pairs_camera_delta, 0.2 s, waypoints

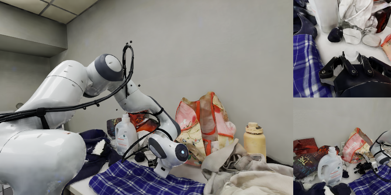R 48 400 863, -29 50 81, 93 -5 36, 45. Camera 432, -5 -100 -2

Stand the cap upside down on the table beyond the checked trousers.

position x=-1 y=+1 z=-1 rotation rx=-0.6 ry=-0.1 rz=-0.1 grip=+34
